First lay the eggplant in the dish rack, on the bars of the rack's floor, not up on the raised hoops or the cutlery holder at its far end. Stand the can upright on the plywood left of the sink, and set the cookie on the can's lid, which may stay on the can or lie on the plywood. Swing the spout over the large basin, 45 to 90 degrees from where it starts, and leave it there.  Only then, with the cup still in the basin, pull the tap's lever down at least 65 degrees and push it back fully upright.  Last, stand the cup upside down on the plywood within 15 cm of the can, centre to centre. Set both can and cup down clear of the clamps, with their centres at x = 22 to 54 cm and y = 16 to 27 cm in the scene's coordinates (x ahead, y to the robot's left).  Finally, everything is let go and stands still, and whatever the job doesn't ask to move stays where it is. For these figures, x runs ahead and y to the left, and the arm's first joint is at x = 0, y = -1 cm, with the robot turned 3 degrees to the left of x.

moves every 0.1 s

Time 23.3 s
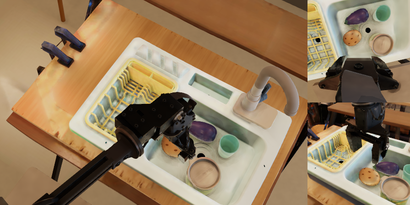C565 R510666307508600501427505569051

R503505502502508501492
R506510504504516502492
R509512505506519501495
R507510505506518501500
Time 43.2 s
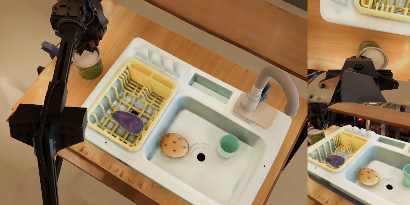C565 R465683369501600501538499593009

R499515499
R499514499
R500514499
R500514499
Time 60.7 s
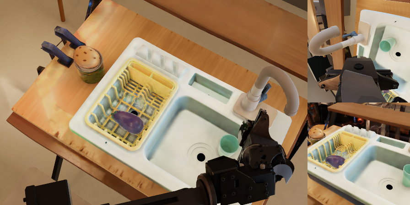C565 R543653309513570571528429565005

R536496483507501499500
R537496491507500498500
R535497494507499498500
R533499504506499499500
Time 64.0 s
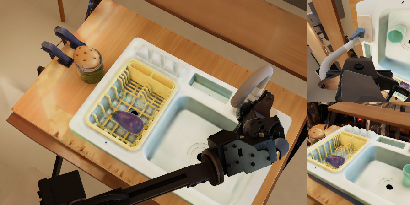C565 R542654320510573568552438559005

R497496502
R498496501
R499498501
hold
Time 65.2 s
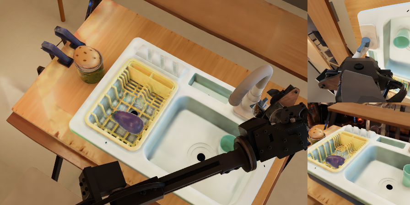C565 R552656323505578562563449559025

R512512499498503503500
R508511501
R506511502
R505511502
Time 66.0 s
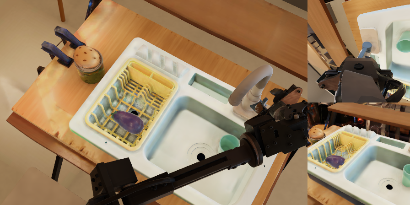C565 R554660326504579561565451558025

R504506499
R504505497
R504505498
R504505497
R503504498
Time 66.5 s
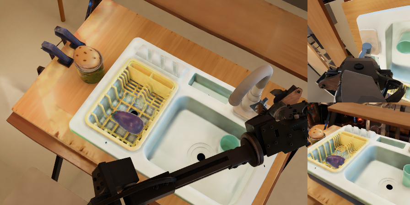C565 R554661326504579561565452558025

R502502499
hold
hold
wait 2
R499509502499500501500
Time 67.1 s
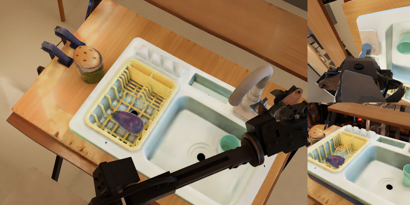C565 R555662326505579561565452558025

R499518504499500502500
R499519506
R498517508
R492508501503499497500
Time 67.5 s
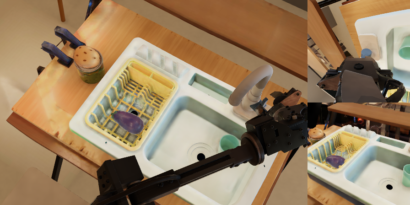C565 R556668327506580560566452558025

R487502492507500493500
R484504487509500491500
R486501488510500489500
R491502490506501494500
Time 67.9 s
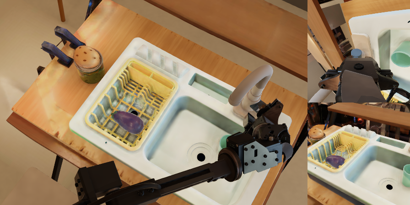C565 R551671324514572568559439553026

R493503493506501494500
R495503495507500492500
R494504494506500494500
R496503495504501496500
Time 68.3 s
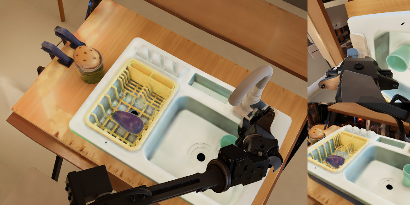C565 R549673323520565574553430548026

R497503496504501496500
R497503497505500495500
R497505496505500495500
R497505496505501494500
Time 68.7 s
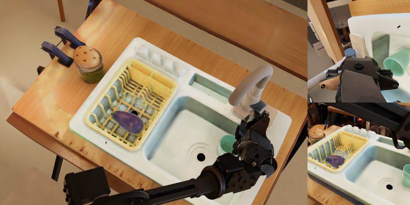C565 R548675322524558578547423543026

R498503497503501497500
R498501498
hold
R499499498
R499498499
R499499498
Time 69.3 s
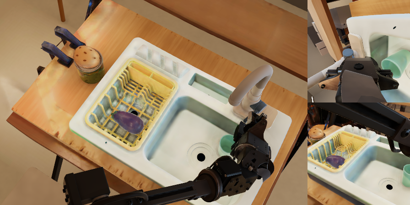C565 R548676322525556579546422541026

R499498500
hold
hold
hold
R504492505498499502500
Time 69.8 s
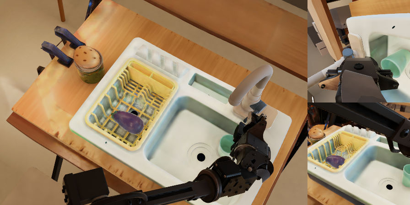C565 R548676322525557578548422541026

R507484510495498504500
R510481512492498506500
R510483512490499510500
R511487513490499511500
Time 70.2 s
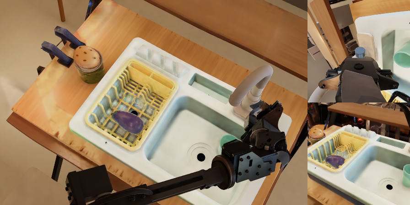C565 R552667324518567572556433548026

R511493513490499511500
R511498512489500512500
R511501512489500512500
R509502510493499507500
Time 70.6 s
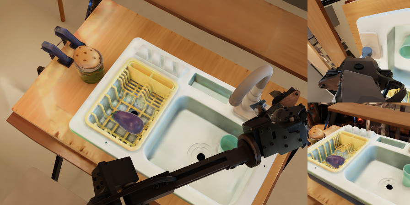C565 R556665327506578562565450557026

R506504508497499503500
R499502498498500502500
R497499490498501501500
R499490485
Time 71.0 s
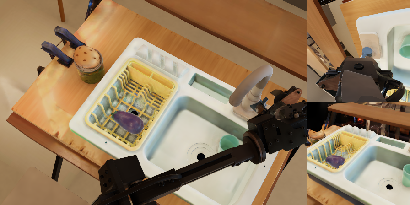C565 R555665327503580560567453558026

R501483481
R504469479499501498500
R506460481500502497500
R505472489500502497500
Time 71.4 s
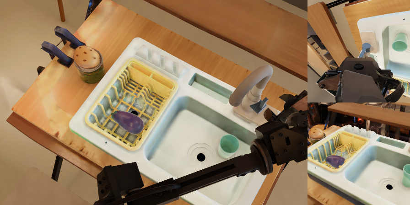C565 R556654320504580560566452558026

R502490496
hold
hold
hold
hold
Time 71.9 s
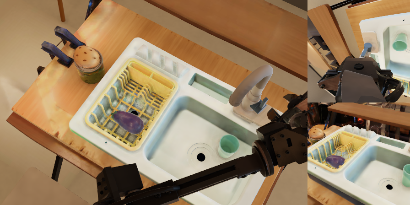C565 R557653319505580560566452558026

hold
hold
hold
R494513497496497506525
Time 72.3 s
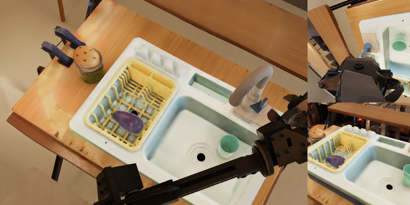C565 R556653319504581559567454559031

R488525494493494511525
R486531491491494513514
R486535490491494514500
R486534490491494514500
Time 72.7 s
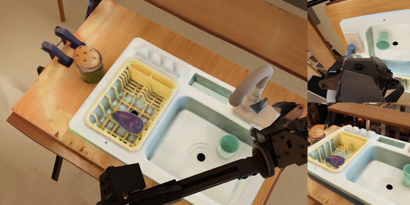C565 R551662315487586549568471568050

R486531489491494513500
R492519493495496508500
R492516496496496507500
R490518495495495508500
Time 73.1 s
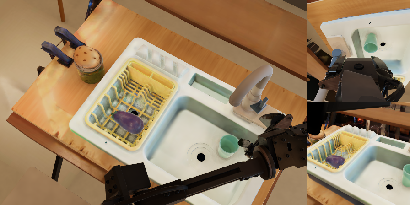C565 R547668312475588541566485573050

R490520496495495508500
R494514498497496505500
R495511498497497504500
R494511498497497504500
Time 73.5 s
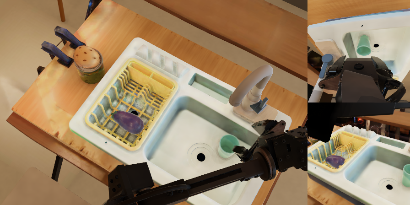C565 R545672310469588536565492576050

R494512498497497505500
R494512498498497505500
R495511498498497504500
R495510499498497504500
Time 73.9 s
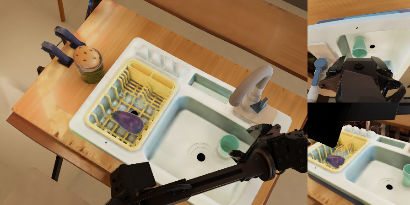C565 R543675309464587532563498578050

R495510498497497504500
R496508499498497503500
R498506501
R498505501
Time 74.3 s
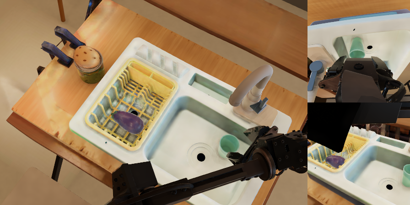C565 R543676309461587530562501579050

R498504501
R499504501
R499503501
R499503501
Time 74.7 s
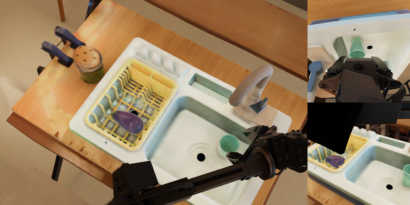C565 R542677309461587529561501579050

R499502500
hold
hold
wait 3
R498507506502501498500
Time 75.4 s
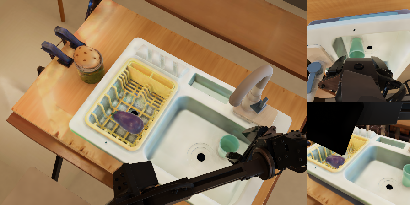C565 R542678309460587529561501579050

R495514512504501496500
R493516513504500497500
R492515510
R495510507
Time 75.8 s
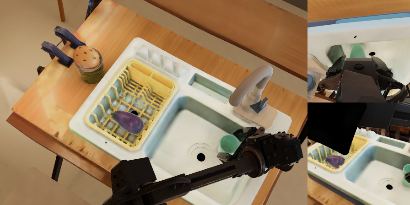C565 R539686312461587529560500580050

R495507506
R498501504501501499469
R499498503501501500469
R501497502501501499481
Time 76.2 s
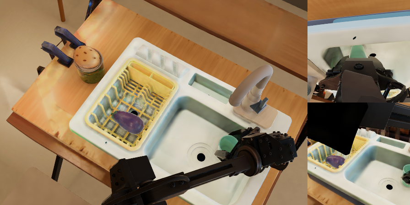C565 R538688313461588529560501580039

R501496502502501499481
R501496502502501499481
R503484499
R506471497501502499490
R502464495
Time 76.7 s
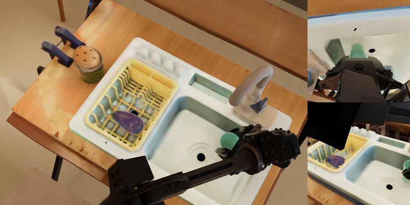C565 R538683313460587529560501580039

R498461495
R493459493
R492457492
R495472494
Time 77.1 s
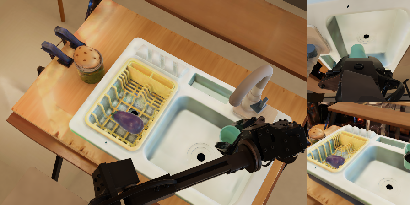C565 R535669311461587529560500580039

R500487498
R501496499
R501497499
R501497499
R501497499
R501498499
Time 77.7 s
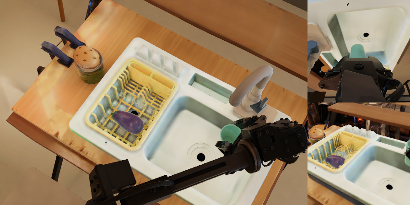C565 R535667310461587530561499580039

R501498499
hold
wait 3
R485499498498497495490
R471498494496496490490
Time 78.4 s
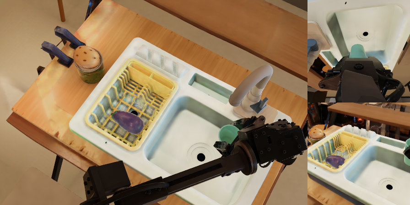C565 R533666309465589531561497579039

R463496494496494489490
R475498498497495493490
R475499499497495492490
R469501497496495490490
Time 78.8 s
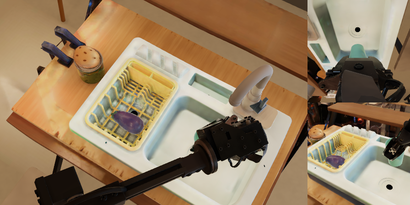C565 R522665307474593525557493582039

R463500498495493489490
R464499502496493488490
R463500505496494487490
R467500505496494489490
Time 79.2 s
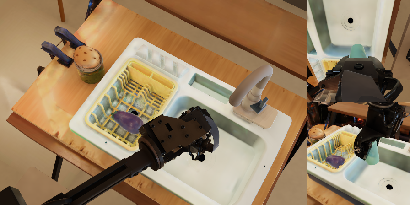C565 R508664308488598519549489586039

R467500508496493489490
R467501511496493487490
R469502512497492489490
R470503513497492489490
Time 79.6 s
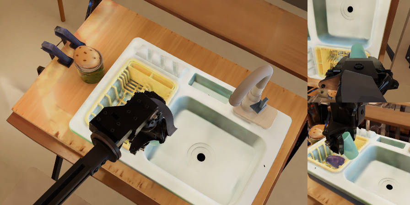C565 R496664311503599513543487590039

R470504516497492487490
R470504516497491489490
R470505517496491489490
R470505519496492488490
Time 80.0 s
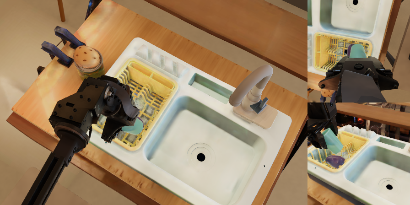C565 R486664317519598510534484592039

R470506519496492490490
R470507519495492489490
R470508521494492488490
R470507519494492489490
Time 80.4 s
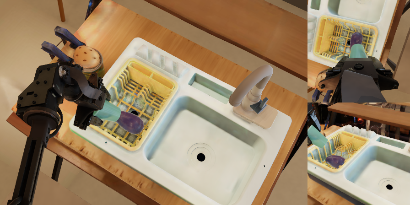C565 R475666324533594508525483595039

R470506519495492488490
R468507520494492487490
R470508518494492489490
R470508518494493488490
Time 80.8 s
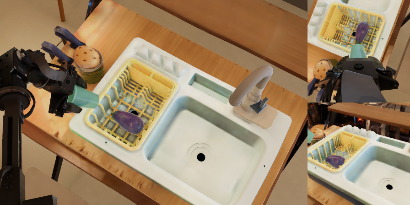C565 R464667330547588505516486598039

R469507519495493487490
R471508518495493489490
R471510517495493488490
R469511518495493486490
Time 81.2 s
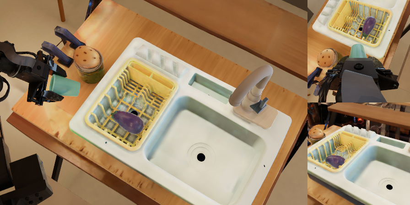C565 R453668337560580505508489599039

R472512515495493488490
R475518513495494489490
R475524513495494488490
R478523511496495490490
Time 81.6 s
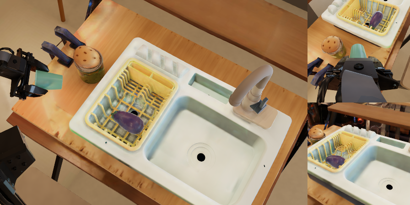C565 R444674341570571505500493600039

R481528508496495491490
R484532507497495491490
R485535506497495491490
R489525504497495494490
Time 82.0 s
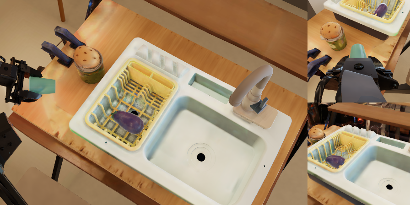C565 R438684343577564505496497600039

R492522503498496495490
R493521504499497496490
R494523503498497497490
R494519502498496497490
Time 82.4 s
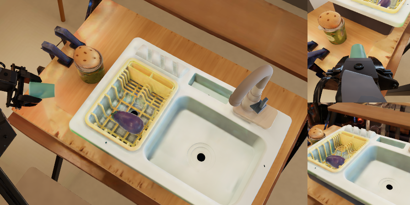C565 R437691344579561505494499600039

R495515502499497497490
R496511502500497498490
R497510501
R497511501
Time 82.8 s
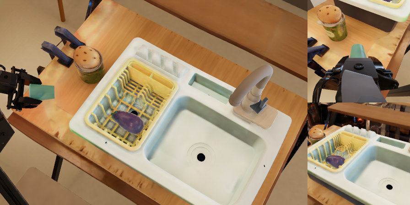C565 R436694344580560506493499600039

R497512501
R498512501
R498510501
R498508501500498499514
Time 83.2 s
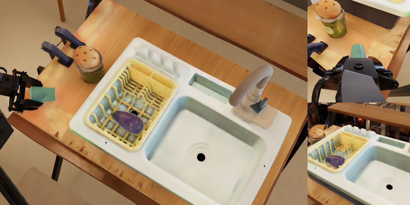C565 R436697344580560506493499600040

R498505501500498499512
R498504501500498499510
R498504501
R498504501
